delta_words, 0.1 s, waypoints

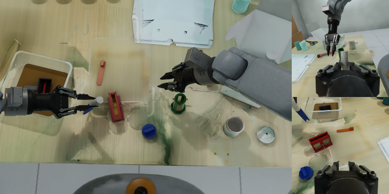R 50 1143 436, -58 80 15, 30 4 95, 26. L -149 1055 340, 91 39 11, 6 14 -99, 20. Camera 1251, 0 95 32, 100 0 0

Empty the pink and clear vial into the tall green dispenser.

R right 40 away 20 tipnear 1 cw 13 tipright 2 open 9 L left 10 down 10 near 10 tipaway 2 cw 3 tipleft 12 close 20
